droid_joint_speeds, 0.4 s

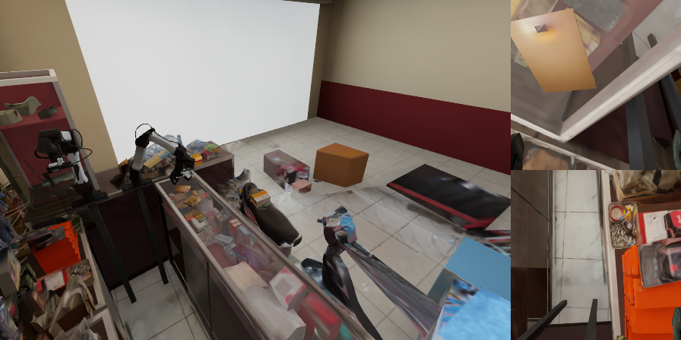R joints -13 77 99 -83 -6 -10, 279 -197 483, 50 0 -87, -2 -100 -1, 98. L joints 50 114 81 -73 -10 10, 170 395 215, -30 -11 -95, 61 -79 -11, 98. Camera 1678 -72 1142, -68 53 -50, 62 79 0

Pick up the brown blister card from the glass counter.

[0.00, 0.00, 0.00, 0.00, 0.00, 0.00, 0.00, 0.25, 0.41, -0.13, 0.27, -0.13, -0.02, 0.00]
